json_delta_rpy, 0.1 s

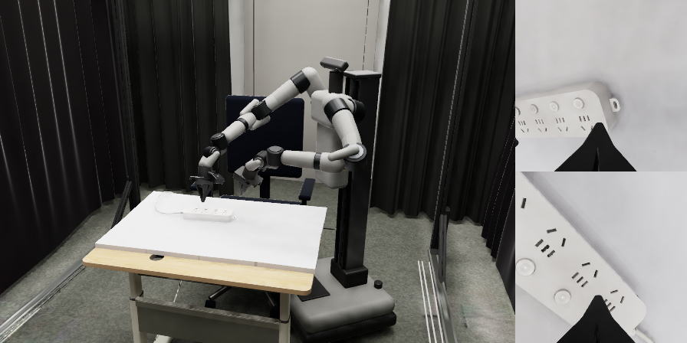R 589 51 82, 18 29 -94, 91 32 27, 0. L 437 105 114, 18 -36 -92, -63 68 -39, 0. Camera 934 1713 816, -31 -89 -34, -94 33 0

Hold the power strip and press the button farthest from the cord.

{"right": {"position": {"x": 1.2, "y": -0.1, "z": -0.6}, "rotation": {"roll": 1.3, "pitch": -0.1, "yaw": -1.2}}, "left": {"position": {"x": 5.0, "y": -2.6, "z": -1.4}, "rotation": {"roll": -0.8, "pitch": -0.3, "yaw": 1.2}}}
